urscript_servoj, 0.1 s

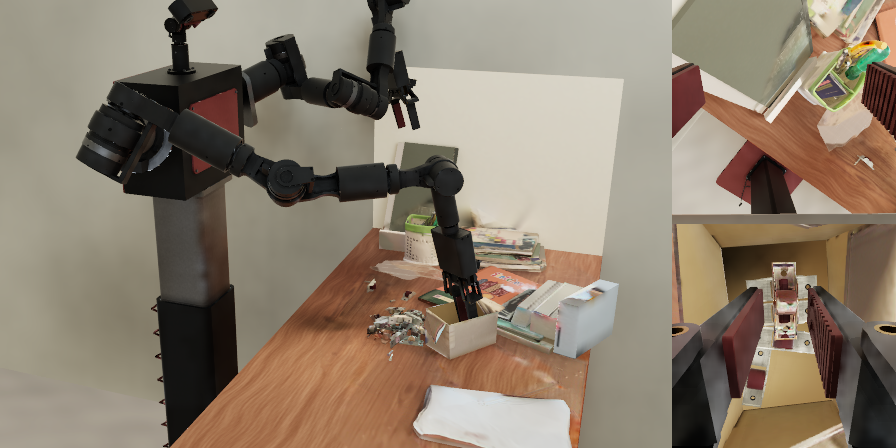R joints -23 84 79 -35 28 80 -24, 668 -82 56, 21 11 -97, 76 -65 9, 26. L joints -15 103 -132 -113 108 141 37, 376 463 342, 29 2 -96, 63 -76 17, 86. Camera 938 -1676 860, -32 88 -34, 94 34 0
servoj([-0.3949, 1.4631, 1.3779, -0.6044, 0.4857, 1.4007, -0.4105]) # right
rq_move(177) # right
servoj([-0.2669, 1.7984, -2.3069, -1.9758, 1.8794, 2.4640, 0.6539]) # left
rq_move(0) # left

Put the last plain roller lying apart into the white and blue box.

servoj([-0.3880, 1.4531, 1.3779, -0.6341, 0.4908, 1.4345, -0.3996]) # right
rq_move(171) # right
